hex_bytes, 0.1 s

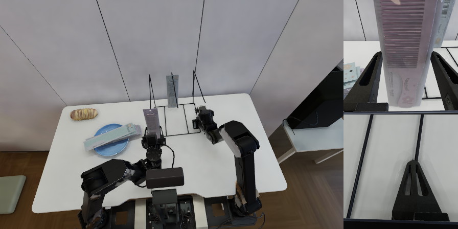R 138 888 570, -21 59 78, 97 2 24, 0. L -98 742 419, -9 2 100, 100 0 9, 61. Camera 903, -1 83 56, 100 2 0

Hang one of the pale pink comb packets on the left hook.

800800800800800800FFF7FB80381E800800800CCE
